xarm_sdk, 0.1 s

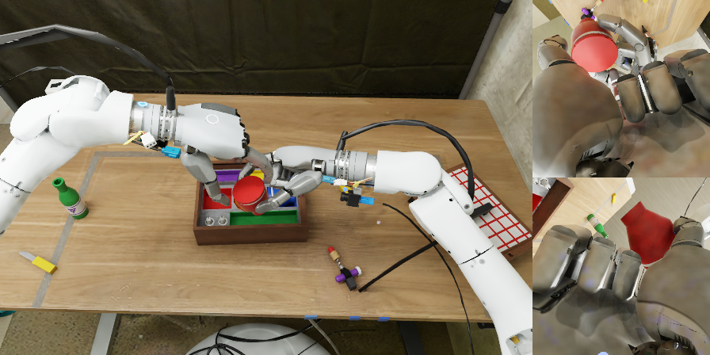R 409 7 307, -56 69 -46, -82 -53 20, 51, tips -69 -134 229, -67 -200 230, -31 -147 129, -10 -149 125, 9 -156 118. L 413 24 340, -2 -26 -96, 41 -88 23, 68, tips -60 126 220, -59 206 221, -20 149 122, 1 151 118, 20 157 110. Camera 26 -13 889, 59 0 -80, -1 -100 0
right.set_servo_cartesian([409.4, 6.8, 307.4, 156.8, 59.9, -77.3])
right.set_gripper_position(459)
right.move_thumb(-69.1, -134.0, 228.9)
right.move_index(-66.8, -200.0, 229.8)
right.move_middle(-30.9, -146.8, 129.4)
right.move_ring(-10.0, -148.7, 125.4)
right.move_little(9.2, -155.6, 117.6)
left.set_servo_cartesian([413.5, 23.7, 339.5, 166.5, 7.0, 23.1])
left.set_gripper_position(607)
left.move_thumb(-59.5, 125.8, 220.0)
left.move_index(-59.1, 206.5, 220.8)
left.move_middle(-19.9, 149.5, 121.9)
left.move_ring(0.9, 151.3, 118.1)
left.move_little(20.3, 156.8, 109.6)

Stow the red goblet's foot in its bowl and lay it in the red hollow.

right.set_servo_cartesian([415.2, 11.2, 298.3, 158.0, 56.8, -77.2])
right.set_gripper_position(47)
right.move_thumb(-69.2, -133.8, 229.0)
right.move_index(-67.1, -200.8, 229.8)
right.move_middle(-30.8, -146.7, 129.5)
right.move_little(9.2, -155.7, 117.5)
left.set_servo_cartesian([415.4, 32.5, 362.8, 166.3, 6.5, 23.2])
left.set_gripper_position(635)
left.move_index(-58.8, 205.8, 220.8)
left.move_middle(-20.0, 149.5, 121.8)
